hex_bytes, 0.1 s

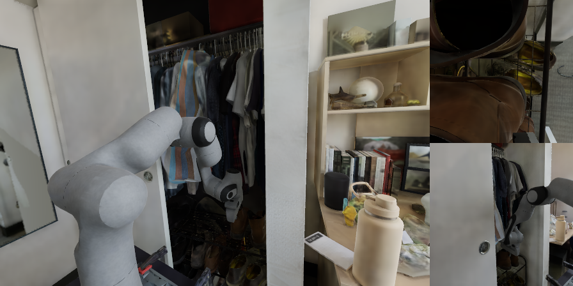R 85 575 904, 3 99 16, -38 16 -91, 13. Camera 490, -1 17 99, 100 6 0

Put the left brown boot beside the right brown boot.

7FE806824800800800FFF
